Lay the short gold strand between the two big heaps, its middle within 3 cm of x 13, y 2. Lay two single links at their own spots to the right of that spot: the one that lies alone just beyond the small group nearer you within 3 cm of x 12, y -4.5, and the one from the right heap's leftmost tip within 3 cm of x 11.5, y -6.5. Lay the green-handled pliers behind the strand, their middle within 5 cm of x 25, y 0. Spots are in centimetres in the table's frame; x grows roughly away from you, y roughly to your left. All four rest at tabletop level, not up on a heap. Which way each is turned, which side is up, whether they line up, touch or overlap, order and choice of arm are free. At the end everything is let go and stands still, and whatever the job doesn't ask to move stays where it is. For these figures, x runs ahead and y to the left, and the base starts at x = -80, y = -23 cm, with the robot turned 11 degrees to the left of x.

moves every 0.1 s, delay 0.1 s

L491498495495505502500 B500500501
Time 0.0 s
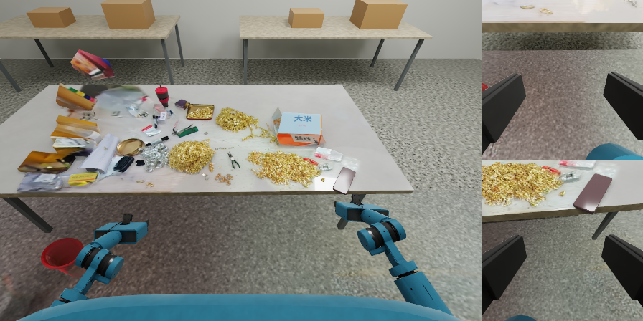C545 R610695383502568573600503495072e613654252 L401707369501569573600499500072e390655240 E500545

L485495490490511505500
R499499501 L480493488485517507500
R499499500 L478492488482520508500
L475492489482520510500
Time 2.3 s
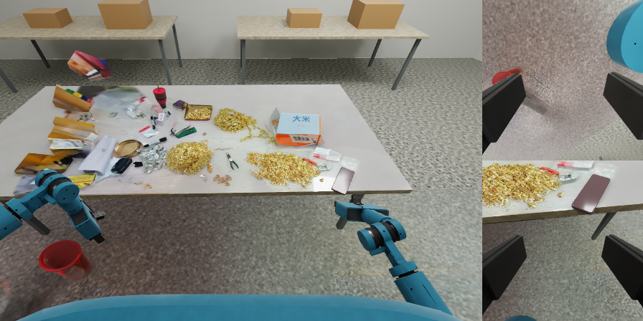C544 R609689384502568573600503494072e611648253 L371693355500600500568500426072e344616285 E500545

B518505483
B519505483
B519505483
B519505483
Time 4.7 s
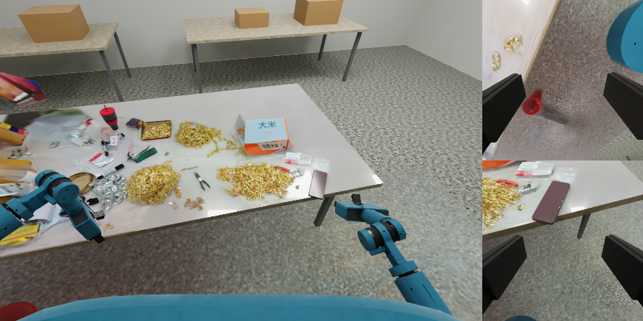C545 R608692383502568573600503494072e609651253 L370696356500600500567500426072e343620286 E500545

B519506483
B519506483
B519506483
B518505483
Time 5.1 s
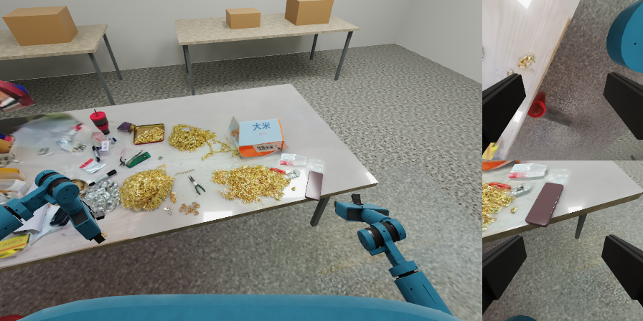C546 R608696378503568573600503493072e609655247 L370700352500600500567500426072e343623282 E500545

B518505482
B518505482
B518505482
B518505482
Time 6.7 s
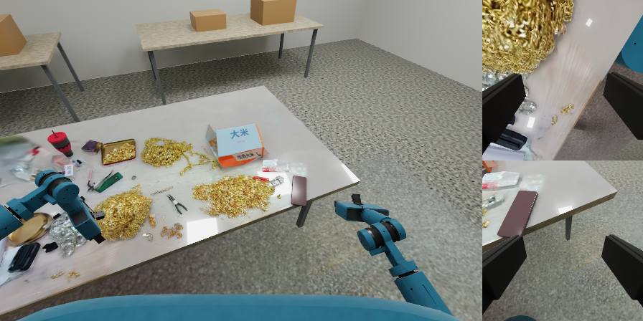C545 R607696383502568573600503494072e609655252 L369700355500600500567500426072e342623285 E500545

B519504482
B519504482
B519504482
B519504483
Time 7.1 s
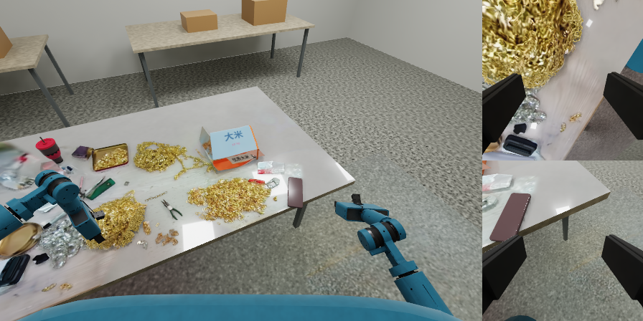C545 R607695383502568573600503494072e609654253 L369699355500600500567500426072e342622285 E500545

B519504483
B519504483
B519504482
B519504482
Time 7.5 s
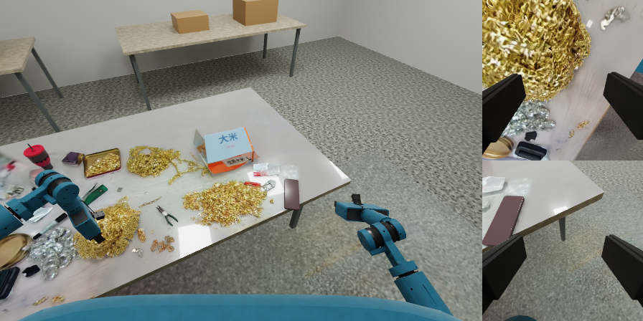C546 R609694381501568573600503496072e613653251 L371699350500600500569500427072e346622279 E500545

B519504482
B518504482
B518504483
B518504483
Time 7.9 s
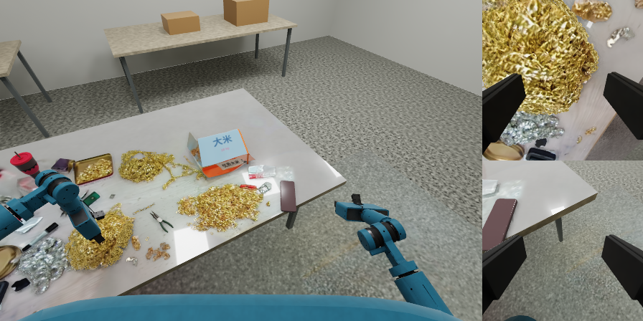C546 R604696381502568573600503494072e606655251 L366700352500600500568500427072e340623282 E500545

B519504483
B519504483
B519504483
B519504482
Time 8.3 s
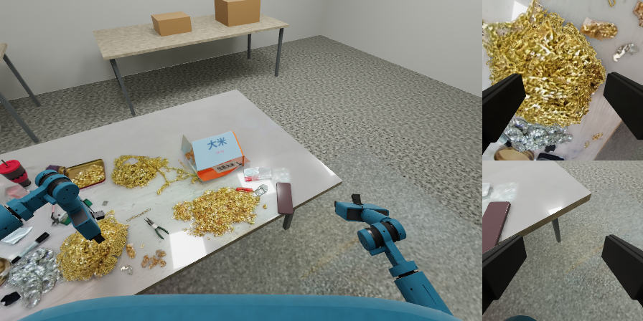C545 R606694382503568573600503493072e607654251 L368699355500600500567500426072e341622285 E500545

B519504482
B519504482
B519504483
B519504483
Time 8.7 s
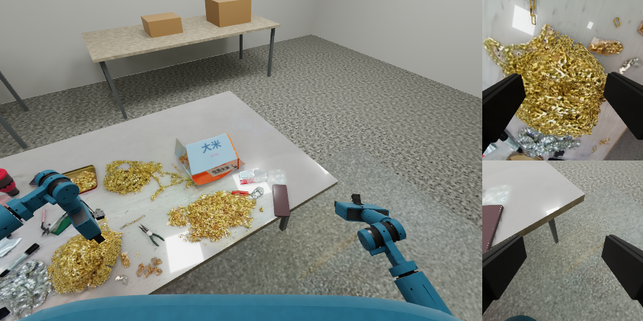C545 R608692385501568573600503495072e611652255 L370697354500600500568500427072e345620283 E500545

B519504483
B519504483
B519504482
B519504482
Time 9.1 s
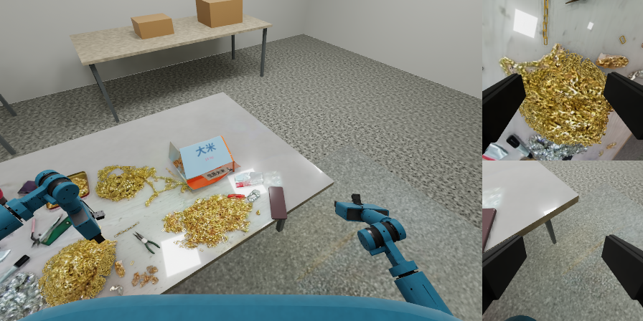C545 R606691383501568573600503495072e610651253 L369696351500600500569500427072e343619281 E500545

B518504482
B518504482
B518504483
B519504483
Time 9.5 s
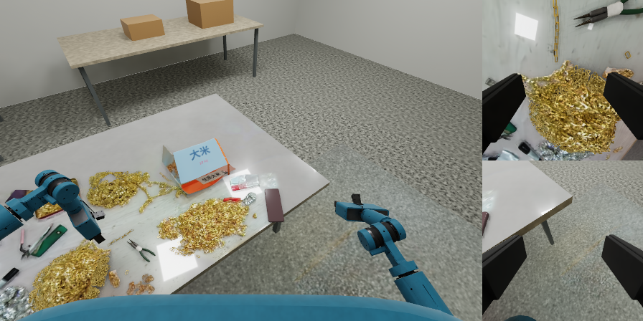C545 R605694385502568573600503494072e608653255 L367698356500600500568500427072e341621286 E500545

B519504483
B519504482
B514503487
B509502492
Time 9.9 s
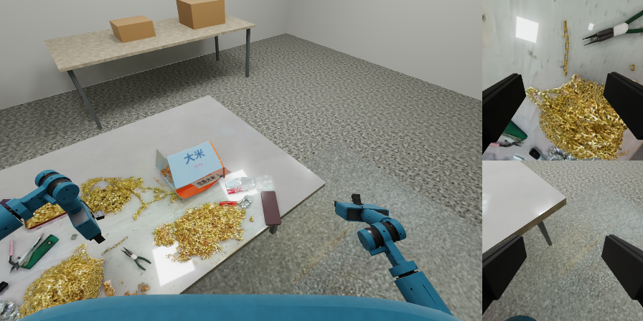C545 R609694385502568573600503494072e611653254 L370698357500600500568500426072e344621285 E500545

hold
hold
hold
hold
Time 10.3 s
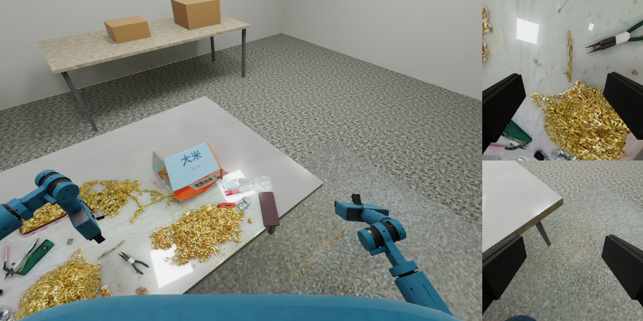C545 R605694384501568573600503496072e609653254 L367698352500600500569500427072e342622282 E500545

hold
L501509498500500500492
L502518497500500500492
L504523495499499499484
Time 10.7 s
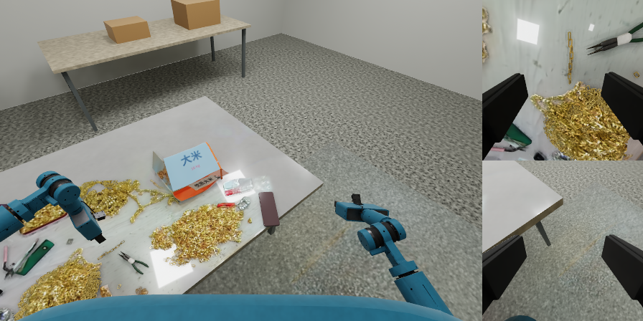C545 R605694384501568573600503496072e609653254 L368702352500600501569501427066e343623281 E500545

L504525495499499499486
L504525495500500500481
L504524496500500500486
L503525496499500500483
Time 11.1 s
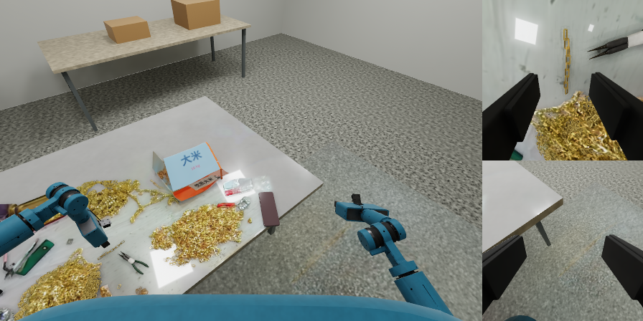C545 R605694384501568573600503496072e609653254 L369711351501600501570500428043e346626280 E500545

L502526497499500500487
L501522498500500500493
L501517499
L501508499
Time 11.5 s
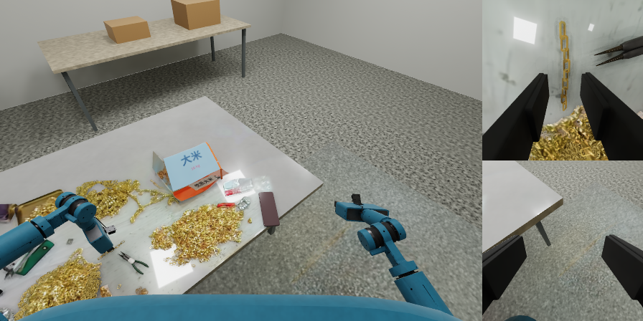C545 R605694384501568573600503496072e609653254 L370722350501600500570500428028e349630279 E500545

L500502499
hold
hold
L500504499
L500508499
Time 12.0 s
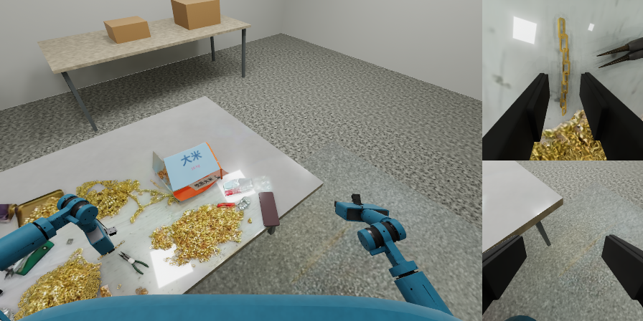C545 R605694384501568573600503496072e609653254 L370723350501600500570500428027e350630279 E500545

L500509499
L499508499
L499507499
L500505500
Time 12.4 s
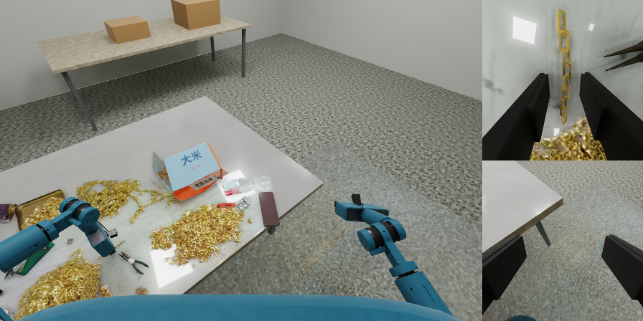C545 R605694384501568573600503496072e609653254 L369727350501600500570500428027e351631279 E500545

L501503500500501500479
L500501500500501500479
L500500500500500500491
hold
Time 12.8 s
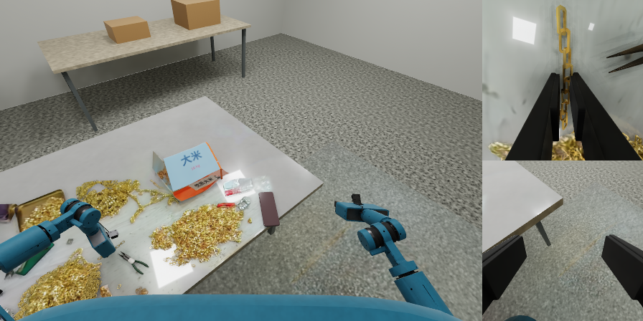C545 R605694384501568573600503496072e609653254 L369728350501600500569500428008e352631279 E500545

hold
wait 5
L500492500500500500495
L501485500500501500495
L508481492500514500495
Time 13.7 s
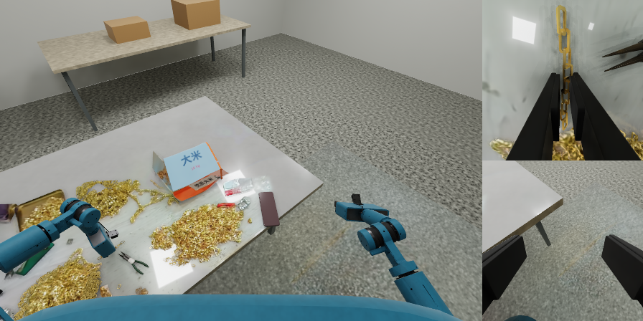C545 R605694384501568573600503496072e609653254 L370726349501600500569500427008e351631279 E500545

L515480484500526500506
L520489480500532500500
L521498478500535500500
L522500477500535500500
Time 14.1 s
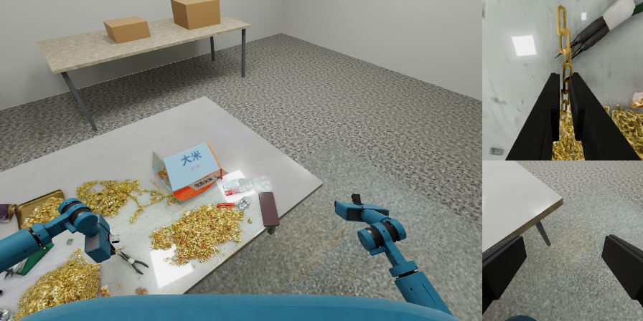C545 R605694384501568573600503496072e609653254 L378720341501600500527499404008e345628276 E500545

L520500477500535500500
L521502477500534500500
L521504477500532500500
L516511482499524500500
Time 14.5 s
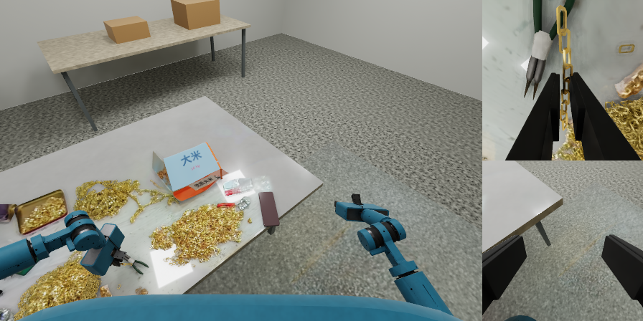C545 R605694384501568573600503496072e609653254 L386721333500600500481500402008e342627275 E500545

L509517489499515500500
L504515495500507500500e510513491
L501512499e510514489
L501506500500499500519
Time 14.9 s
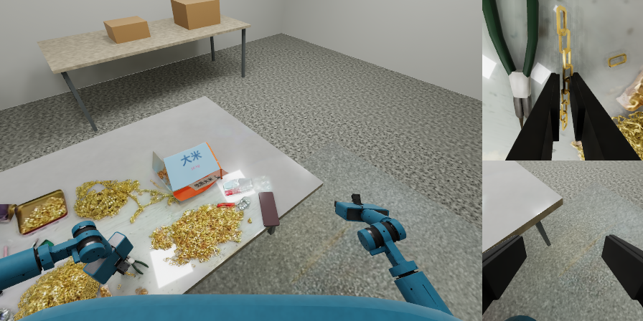C545 R605694384501568573600503496072e609653254 L390727329500600499462499408008e344630273 E500545

L500501499500500500519
L500500500500500500509
hold
hold
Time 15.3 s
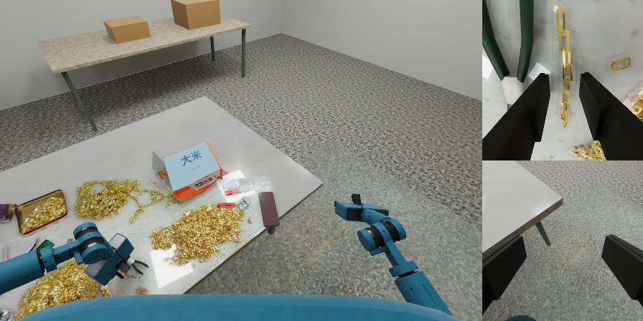C545 R605694384501568573600503496072e609653254 L390728329500600499462499408027e345631273 E500545

hold
L500488502
L501476503500501500500
L504482518501505500505
L508490531501508500505
L507500524500505500500
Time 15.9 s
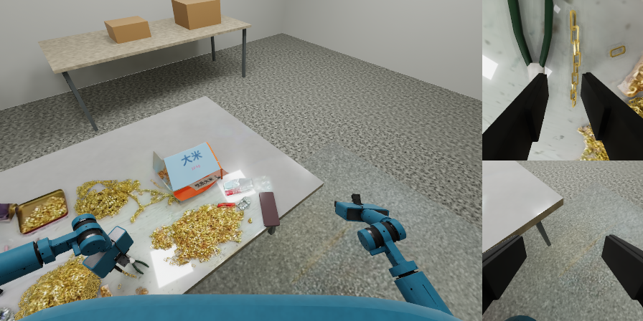C545 R604694384501568573600503496072e609653254 L391720336500600500456500410031e346629276 E500545

L504509515500502500500e515508506
L502507506e510508499
L501502501
hold
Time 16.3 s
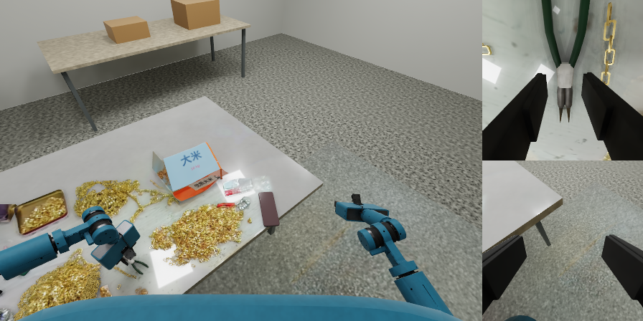C545 R605694384501568573600503496072e609653254 L393723339500600499454500411031e350631280 E500545

hold
L499504500
L497508501500501500500
L496509500
L498508500
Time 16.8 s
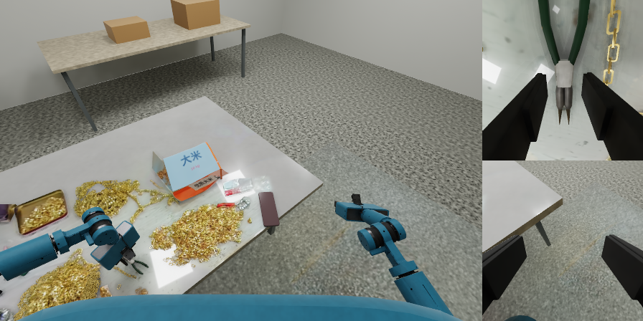C545 R605694384501568573600503496072e609653254 L392725340500600499453499412031e351631280 E500545

L499507500
L500506500
L500503499500500500481
L500500499500500500481
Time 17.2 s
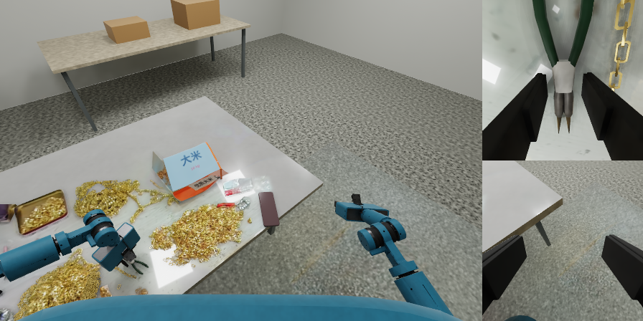C545 R605694384501568573600503496072e609653254 L391728340500600499453499412021e351631280 E500545

L500500500500500500491
L500500501500500500495
L500500500500500500495
L500500500500500500495
L500500499500500500505
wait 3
L500492501
L500484501500499500500
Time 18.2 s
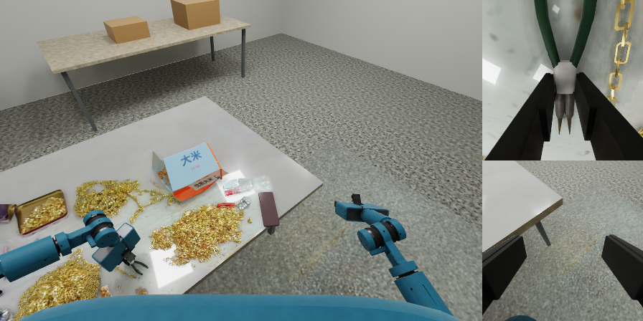C545 R605694384501568573600503496072e609653254 L391727339500600499453499412018e351631280 E500545

L493481511500485500500
L487481522500471500500
L485489528501466500500
L485497529501464500500
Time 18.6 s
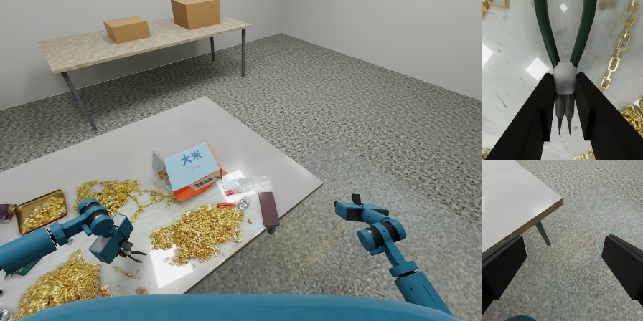C545 R605694384501568573600503496072e609653254 L387720346500600500481500402018e352630282 E500545

L485501529500464499500
L484502529500465499500
L488509521500475500500
L494516514500484500500
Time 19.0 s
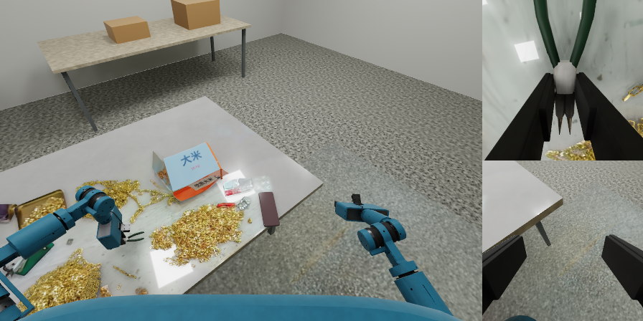C545 R605694384501568573600503496072e609653254 L380722358501600500537500407018e359631287 E500545

L496516506500491500500
L500511502
L500506500500500500516
L500501500500500500516
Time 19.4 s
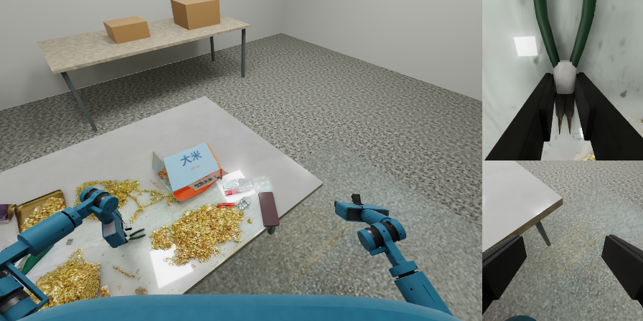C545 R605694384501568573600503496072e609653254 L379727360501600500544500410022e363632289 E500545

L500500500500500500507
hold
hold
hold
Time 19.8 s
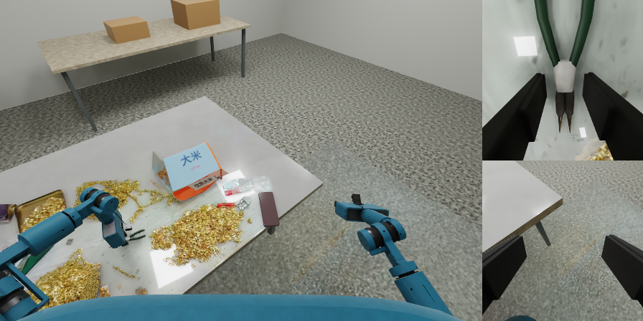C545 R605694384501568573600503496072e609653254 L379727360501600500544500410033e363632289 E500545

L501490499500499500500
L502480499500497500500
L520483494500486500495
L537487488500476500495
L545494485500473500493
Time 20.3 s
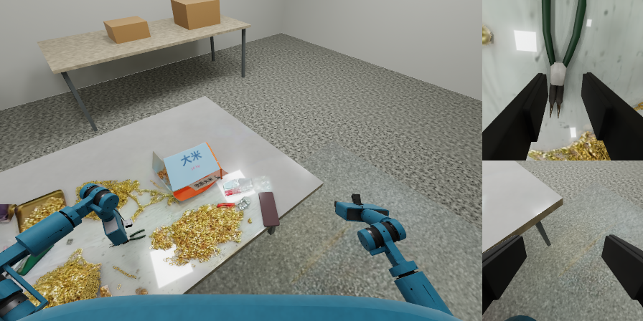C545 R605694384501568573600503496072e609653254 L387720357500600500562500422029e366635286 E500545

L546499485500471500493
L541502486500477499493
L535504489500483499495
L522507492500489499500
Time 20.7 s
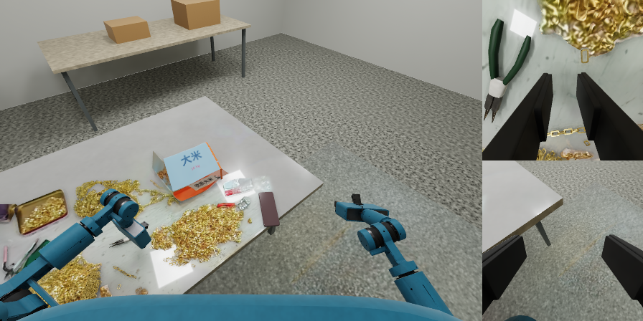C545 R605694384501568573600503496072e609653254 L404721352500600500587500450020e377642282 E500545

L513511496500495499500
L505507498
L501501499
hold
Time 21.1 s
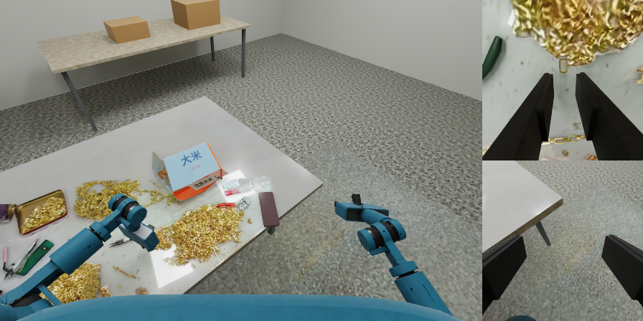C545 R605694384501568573600503496072e609653254 L407723351501600500589499454020e381644281 E500545

hold
L500506501500501500500
L500511501500502501500
L500509500
L500508500
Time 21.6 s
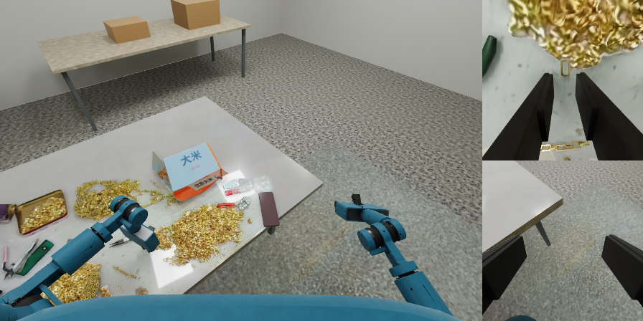C545 R605694384501568573600503496072e609653254 L407726351500600500588500453019e381644281 E500545

L500504500
hold
hold
hold
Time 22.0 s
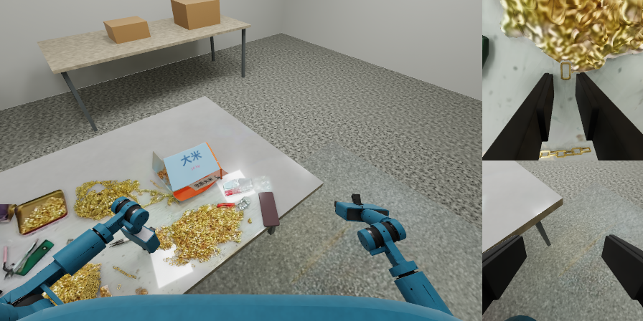C545 R605694384501568573600503496072e609653254 L407728351500600500588500453019e381644281 E500545

L501501500
L502503500
L501502500500500500487
L500500500500500500487
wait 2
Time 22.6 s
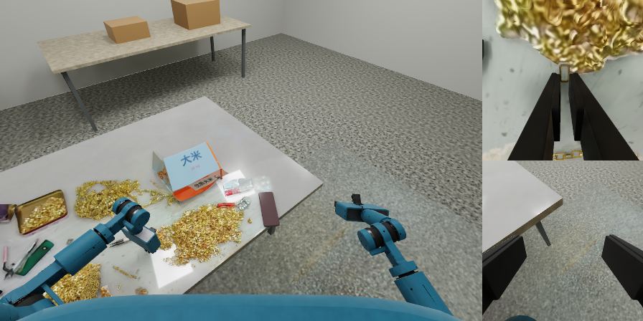C545 R605694384501568573600503496072e609653254 L407728351500600500588500453007e382644281 E500545

hold
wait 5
L500492499500500500495
L500485499500500500495
L504481489500493499495
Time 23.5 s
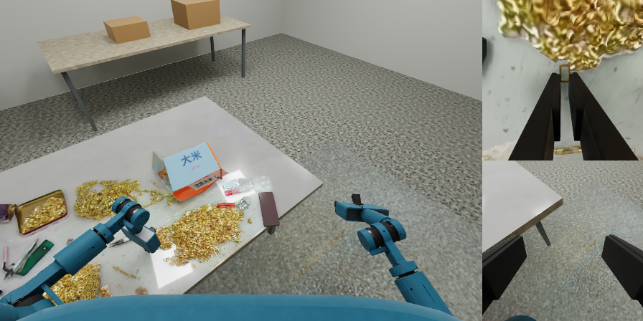C545 R605694384501568573600503496072e609653254 L407725351500600500588500452007e382645279 E500545

L507479477500485499506
L508492469500483500500
L510503467500484500500
L508511476500489499500
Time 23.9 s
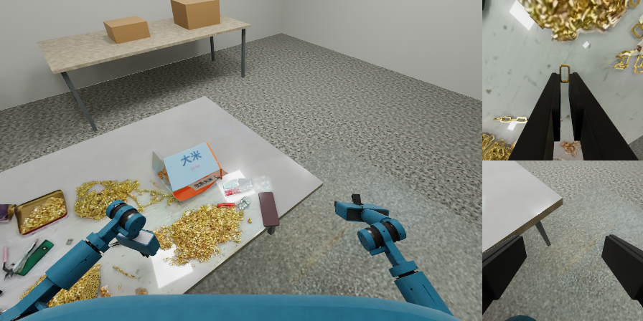C545 R605694384501568573600503496072e609653254 L410720341500600500596500472007e383648272 E500545

L505518485500492499500
L502517492500496500500
L501513497
L500506499500500500514
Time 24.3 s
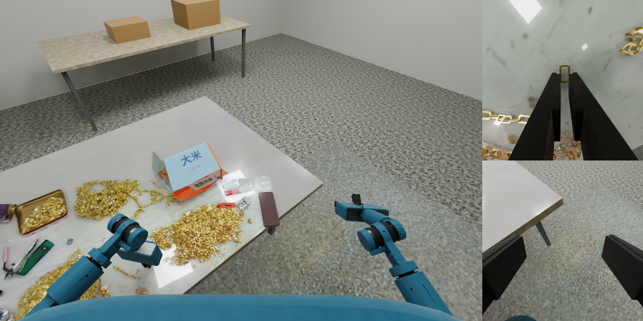C545 R605694384501568573600503496072e609653254 L412727335501600500598499481007e386652264 E500545

L500501500500500500512
hold
hold
hold
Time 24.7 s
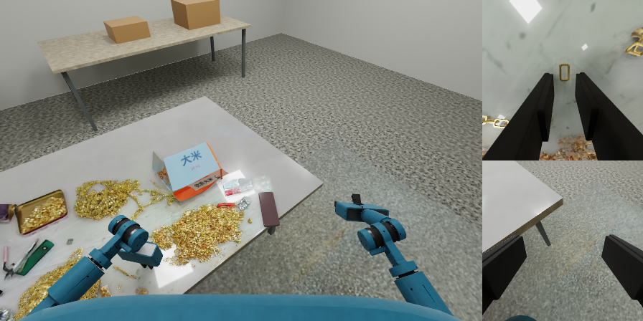C545 R605694384501568573600503496072e609653254 L412728335501600500598499481019e385652264 E500545

hold
L499490499
L498481498
L485482488500497500500
L471485476500495500500
L465492471500495500500
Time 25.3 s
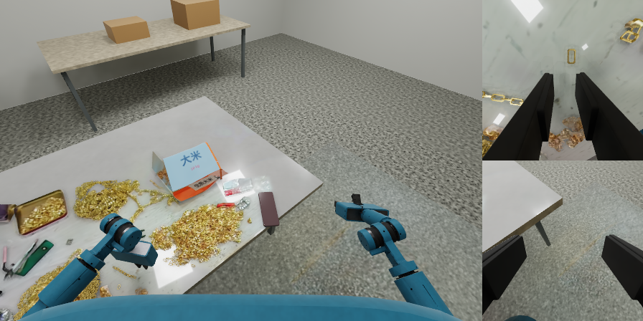C545 R605694384501568573600503496072e609653254 L407721331500600500599500484019e383652261 E500545

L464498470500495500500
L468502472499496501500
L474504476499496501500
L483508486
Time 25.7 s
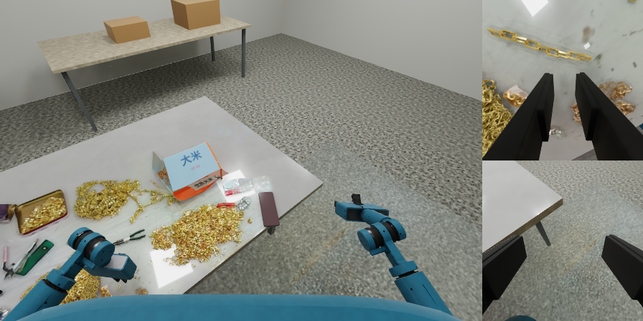C545 R605694384501568573600503496072e609653254 L392720318500600500600500491019e374652248 E500545

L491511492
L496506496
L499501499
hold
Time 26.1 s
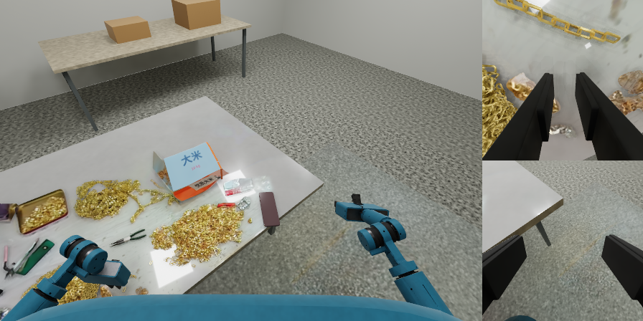C545 R605694384501568573600503496072e609653254 L390723316500600500600500492019e372652244 E500545

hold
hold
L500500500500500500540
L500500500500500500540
